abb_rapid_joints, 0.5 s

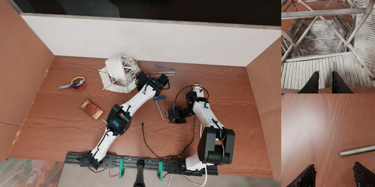R joints -1 103 65 -64 -35 -110, 269 -163 86, -15 57 -81, 97 25 -1, 45. L joints -39 139 128 -70 -54 -80, 476 57 145, 56 59 -58, 72 -69 -1, 13. Camera 66 9 914, 40 3 -92, 7 -100 0
T_ROB_R: MoveAbsJ [-1.0,102.8,64.9,-63.8,-34.9,-109.9], vmax, fine, tool0;
T_ROB_R: g_MoveTo 44.6;
T_ROB_L: MoveAbsJ [-39.2,139.5,128.1,-70.3,-54.1,-79.8], vmax, fine, tool0;
T_ROB_L: g_MoveTo 13.5;

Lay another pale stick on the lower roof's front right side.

T_ROB_R: g_MoveTo 45.8;
T_ROB_L: MoveAbsJ [-45.3,123.2,108.1,-70.5,-54.6,-87.9], vmax, fine, tool0;
T_ROB_L: g_MoveTo 12.6;
